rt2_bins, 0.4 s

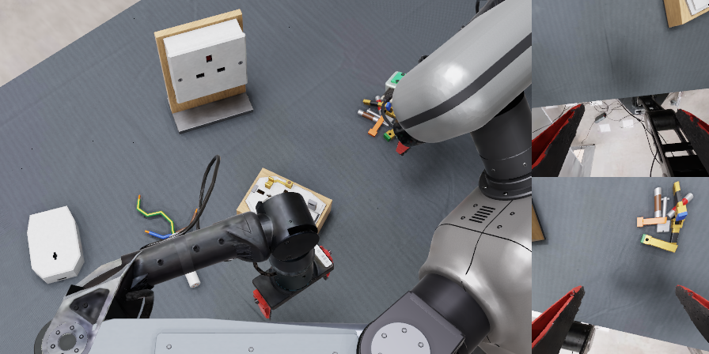R 276 -194 109, 14 10 -98, 19 -98 -7, 98. L 186 200 171, -7 -6 -100, -15 -99 7, 99. Camera -28 461 1132, 36 -33 -87, -68 -73 0

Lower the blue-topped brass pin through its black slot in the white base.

0 170 94 103 124 90 97 2 128 128 128 128 128 128 0
